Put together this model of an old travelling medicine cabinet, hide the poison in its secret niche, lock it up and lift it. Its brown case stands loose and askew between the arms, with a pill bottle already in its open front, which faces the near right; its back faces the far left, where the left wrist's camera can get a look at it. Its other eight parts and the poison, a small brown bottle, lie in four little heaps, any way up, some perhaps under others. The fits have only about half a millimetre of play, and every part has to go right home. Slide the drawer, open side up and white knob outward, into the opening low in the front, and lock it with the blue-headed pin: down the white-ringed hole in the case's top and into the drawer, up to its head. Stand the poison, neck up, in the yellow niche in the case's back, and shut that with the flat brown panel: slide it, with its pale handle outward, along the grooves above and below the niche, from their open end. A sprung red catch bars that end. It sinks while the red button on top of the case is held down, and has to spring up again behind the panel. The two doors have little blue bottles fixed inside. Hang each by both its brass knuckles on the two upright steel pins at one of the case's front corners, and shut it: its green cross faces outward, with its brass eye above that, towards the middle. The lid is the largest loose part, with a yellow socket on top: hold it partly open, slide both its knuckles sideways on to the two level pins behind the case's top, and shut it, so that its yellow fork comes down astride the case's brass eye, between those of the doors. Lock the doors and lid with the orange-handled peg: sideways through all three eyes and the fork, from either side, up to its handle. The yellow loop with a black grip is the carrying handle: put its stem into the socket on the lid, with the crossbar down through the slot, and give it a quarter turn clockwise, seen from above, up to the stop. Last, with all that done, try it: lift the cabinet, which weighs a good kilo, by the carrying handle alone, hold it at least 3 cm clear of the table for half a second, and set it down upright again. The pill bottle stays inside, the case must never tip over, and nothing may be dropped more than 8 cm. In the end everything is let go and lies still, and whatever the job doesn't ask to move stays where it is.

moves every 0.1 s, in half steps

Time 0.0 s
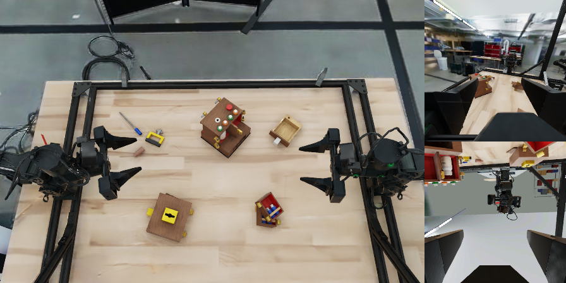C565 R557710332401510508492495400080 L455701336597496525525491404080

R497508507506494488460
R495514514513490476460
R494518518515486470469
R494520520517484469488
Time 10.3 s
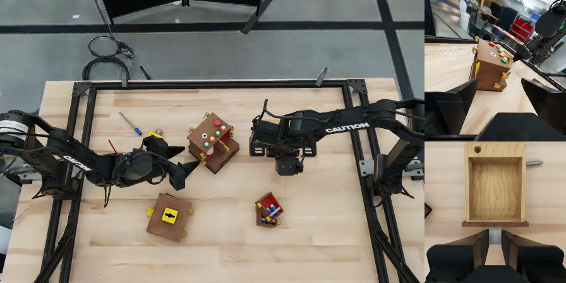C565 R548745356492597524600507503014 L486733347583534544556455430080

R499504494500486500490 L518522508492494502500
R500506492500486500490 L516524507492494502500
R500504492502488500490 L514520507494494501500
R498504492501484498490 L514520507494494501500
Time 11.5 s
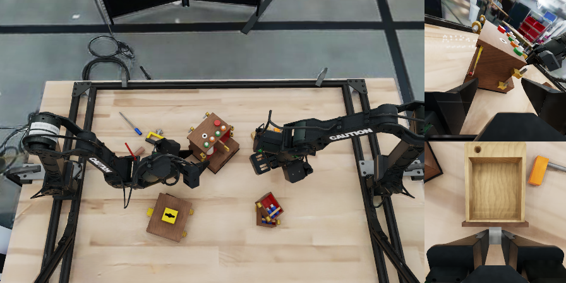C565 R547748351486596522591504542014 L492741350578540548562451439080

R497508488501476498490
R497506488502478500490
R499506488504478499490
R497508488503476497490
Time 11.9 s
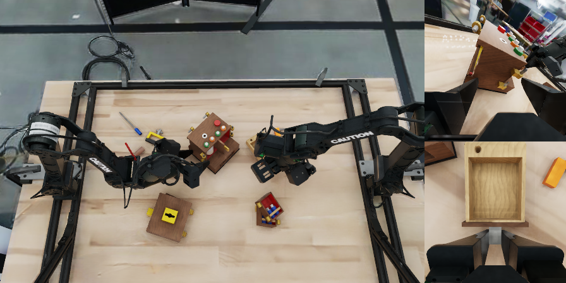C565 R546750348483596521582502557014 L492741350578540548562451439080

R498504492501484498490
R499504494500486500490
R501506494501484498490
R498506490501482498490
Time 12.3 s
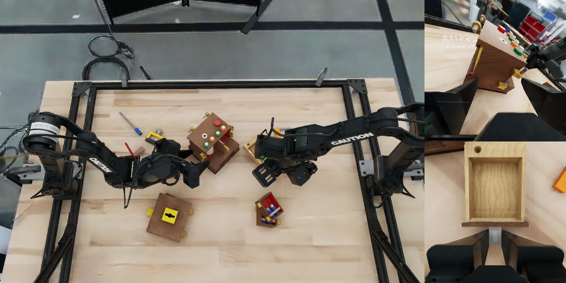C565 R546751347482596519575501566014 L492741350578540548562451439080

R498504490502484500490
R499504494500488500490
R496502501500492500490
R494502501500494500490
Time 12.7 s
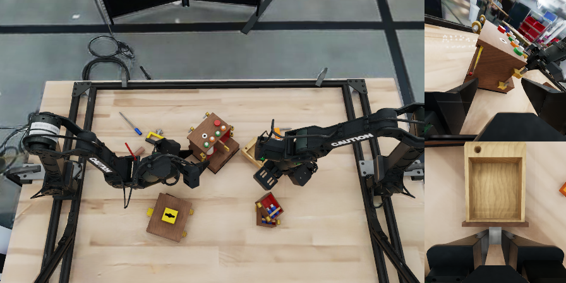C565 R545751346480596518570501571014 L492741350578540548562451439080

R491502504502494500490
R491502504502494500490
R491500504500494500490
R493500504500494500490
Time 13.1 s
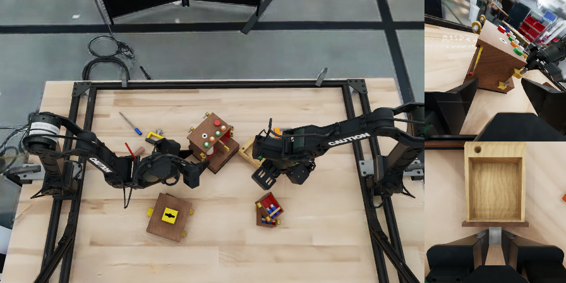C565 R544751347480596518567500574014 L492741350578540548562451439080

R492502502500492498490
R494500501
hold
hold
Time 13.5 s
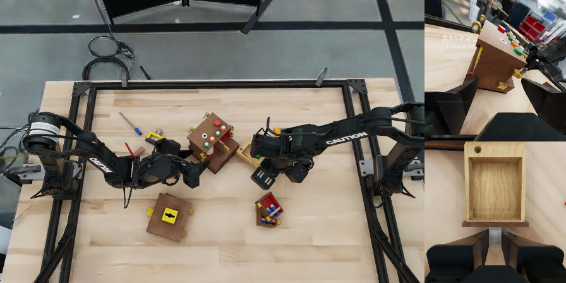C565 R543751347480596517565500576014 L492741350578540548562451439080

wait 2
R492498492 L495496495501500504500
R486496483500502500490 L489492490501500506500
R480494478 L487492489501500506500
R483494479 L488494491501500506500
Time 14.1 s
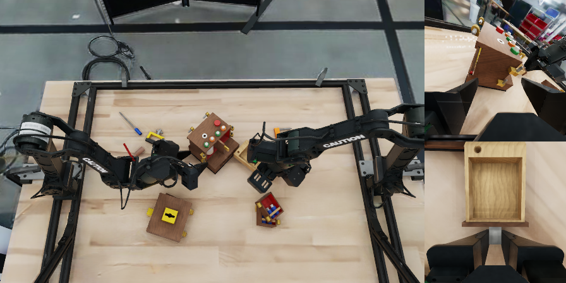C565 R540751344480597517565500576014 L490740348577542548564454438080

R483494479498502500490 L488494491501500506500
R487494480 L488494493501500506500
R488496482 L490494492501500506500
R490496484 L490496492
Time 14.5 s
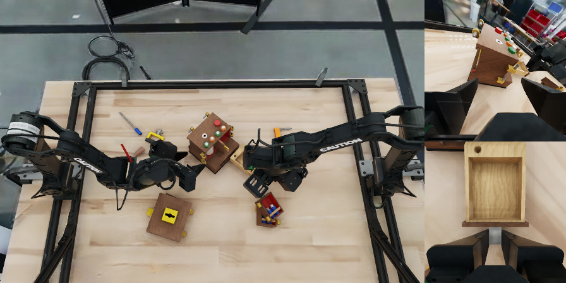C565 R537750340480597517566501575014 L488739347575544549566457438080

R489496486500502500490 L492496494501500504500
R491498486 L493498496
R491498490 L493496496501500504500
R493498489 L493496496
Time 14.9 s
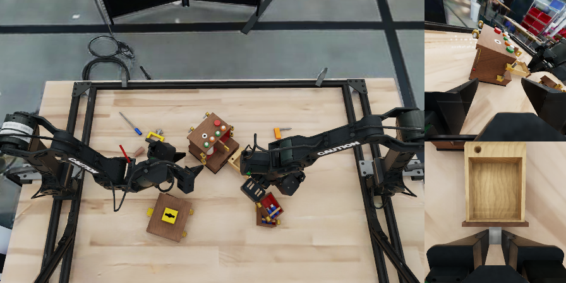C565 R535749338480597517566501575014 L487738346574546549566459437080

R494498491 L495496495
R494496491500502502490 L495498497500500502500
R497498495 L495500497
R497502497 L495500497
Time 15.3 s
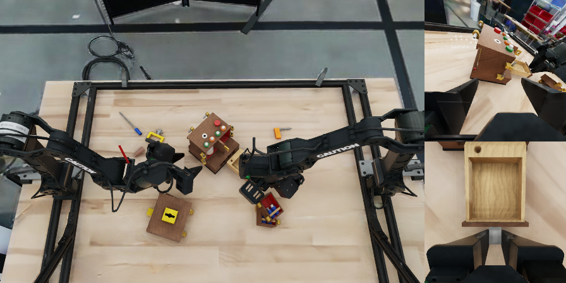C565 R535749336480597517567501574014 L486737345574547549567460437080

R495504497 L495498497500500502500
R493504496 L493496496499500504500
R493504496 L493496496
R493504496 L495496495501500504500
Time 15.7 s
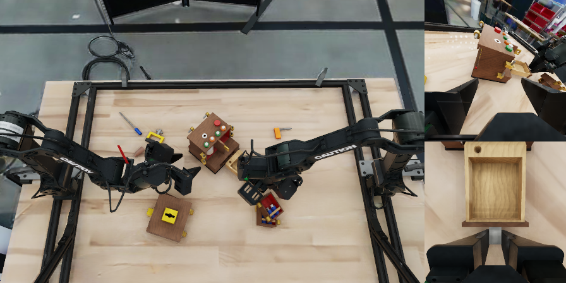C565 R533750335480596517567501574014 L485737344573548548567461437080

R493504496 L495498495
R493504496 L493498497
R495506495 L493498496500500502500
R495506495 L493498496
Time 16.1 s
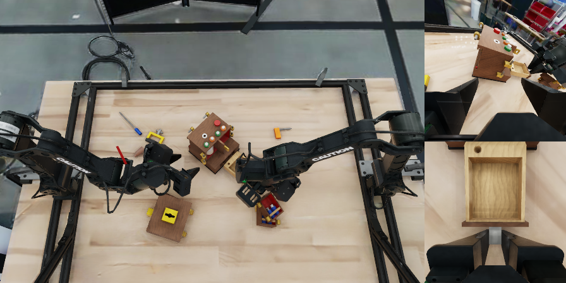C565 R532751334480597517567501574014 L484736343572549549568463437080

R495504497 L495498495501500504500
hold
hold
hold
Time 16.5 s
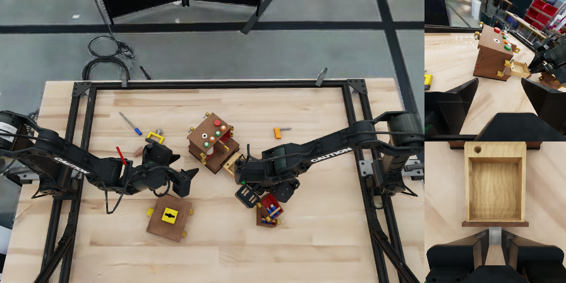C565 R532751334480596517567501574014 L483736343571550549568464436080

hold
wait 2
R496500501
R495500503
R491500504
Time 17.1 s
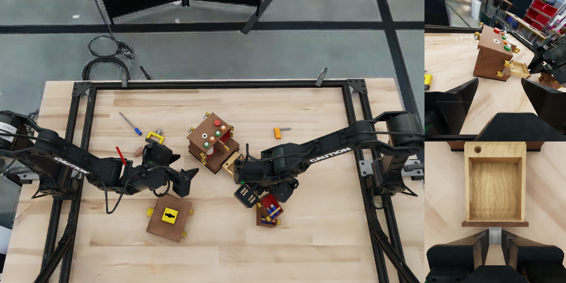C565 R531751334480596517567501574014 L483736343572550549568464437080

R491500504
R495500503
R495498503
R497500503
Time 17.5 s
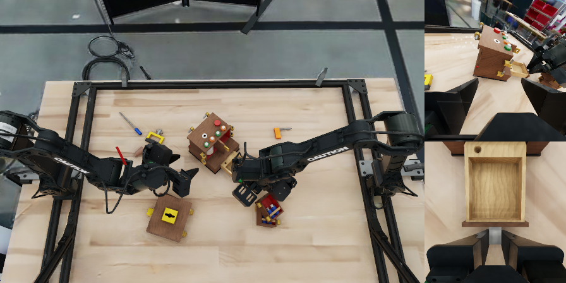C565 R530751335480596517567501574014 L483736343571550549569464437080

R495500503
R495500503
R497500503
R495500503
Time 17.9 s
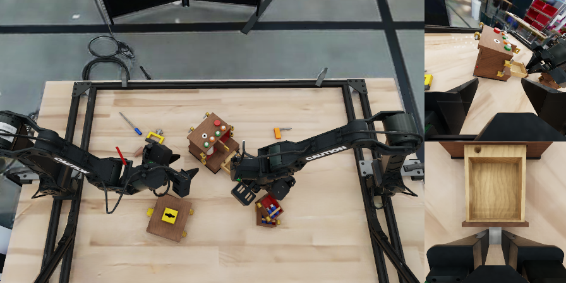C565 R529752336480596517567501574014 L483736343571550549569464437080

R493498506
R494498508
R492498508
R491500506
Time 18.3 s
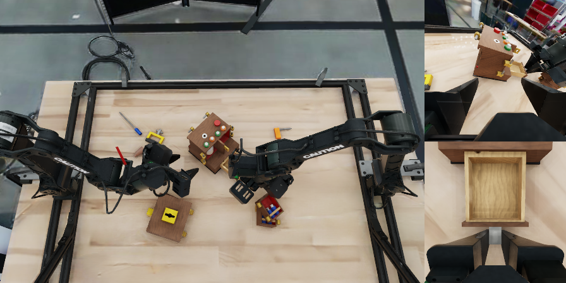C565 R528752337480597517567501574014 L483736343571550549569464437080

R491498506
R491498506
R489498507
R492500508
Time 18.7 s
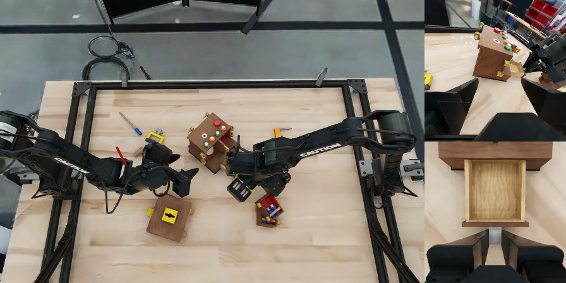C565 R526752338480597517567501574014 L483736343571550549569464437080

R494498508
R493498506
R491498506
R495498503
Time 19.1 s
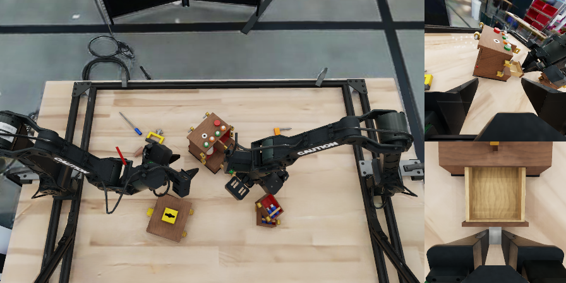C565 R525751339480597517567501574014 L483736343571550549569464437080

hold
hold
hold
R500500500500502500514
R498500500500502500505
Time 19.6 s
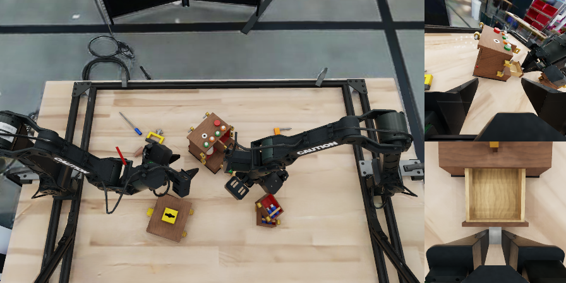C565 R525751340480597517567501574018 L483736343571550549569464437080

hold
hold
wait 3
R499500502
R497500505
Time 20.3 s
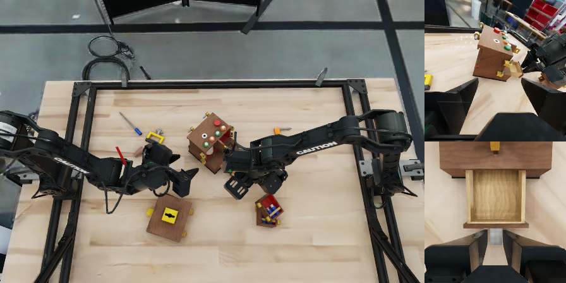C565 R524751340480597517568501574019 L483736343571550549569464437080

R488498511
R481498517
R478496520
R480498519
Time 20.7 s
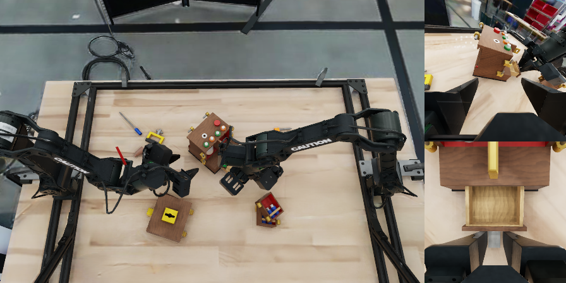C565 R521751343480596518568501573019 L483736343571550549569464437080

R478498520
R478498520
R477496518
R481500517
